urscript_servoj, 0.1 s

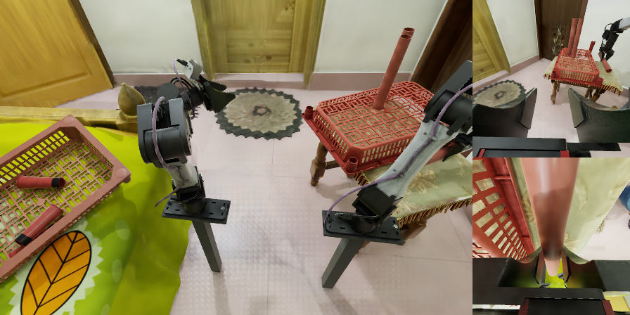R joints -49 119 97 -66 0 16, 255 -521 76, 3 -2 -100, -90 -44 -1, 31. L joints 20 69 21 78 70 -30, 290 180 264, 60 -78 17, -79 -61 2, 61. Camera -406 2 720, 66 16 -73, 16 -98 -7
servoj([-0.8477, 2.0761, 1.6923, -1.1500, -0.0055, 0.2760]) # right
rq_move(163) # right
servoj([0.3533, 1.1967, 0.3612, 1.3659, 1.2224, -0.5224]) # left
rq_move(75) # left

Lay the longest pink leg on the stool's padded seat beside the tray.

servoj([-0.8458, 2.0792, 1.6946, -1.2007, 0.0011, 0.2773]) # right
rq_move(255) # right
rq_move(73) # left
